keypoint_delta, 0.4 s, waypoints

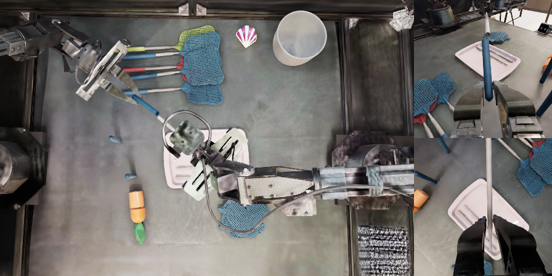R 11 690 35, -32 90 28, 65 0 76, 7. L -136 737 163, 74 27 -61, -64 0 -77, 11. Camera 854, 4 99 10, 100 -4 0

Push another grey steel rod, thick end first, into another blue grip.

R500500501505500504496500493 L502498494507500509493500491
